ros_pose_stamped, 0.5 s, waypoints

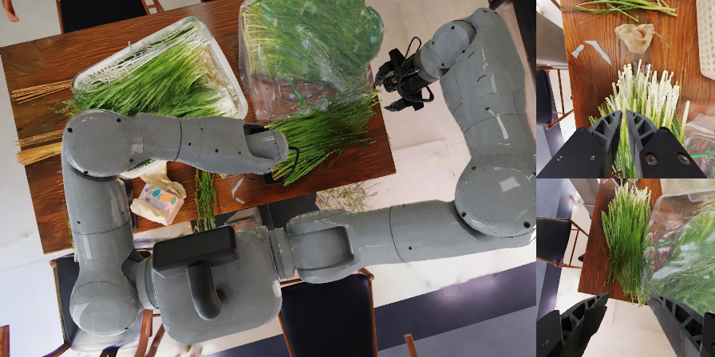R 293 -476 233, -5 25 -97, 98 17 -1, 59. L 206 -132 88, -1 0 -100, 100 2 -1, 5. Camera 131 -125 1019, 2 -1 -100, -23 -97 0
right_pose: {position: {x: 0.2927, y: -0.4756, z: 0.2329}, orientation: {x: -0.637, y: -0.760, z: -0.081, w: 0.103}}
right_gripper: {position: 0.0590}
left_pose: {position: {x: 0.2063, y: -0.1322, z: 0.0880}, orientation: {x: -0.700, y: -0.714, z: 0.002, w: 0.006}}
left_gripper: {position: 0.0054}

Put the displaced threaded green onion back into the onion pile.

right_pose: {position: {x: 0.2926, y: -0.4757, z: 0.2327}, orientation: {x: -0.637, y: -0.759, z: -0.081, w: 0.103}}
right_gripper: {position: 0.0596}
left_pose: {position: {x: 0.2111, y: -0.1315, z: 0.0824}, orientation: {x: -0.698, y: -0.716, z: -0.001, w: -0.003}}
left_gripper: {position: 0.0000}
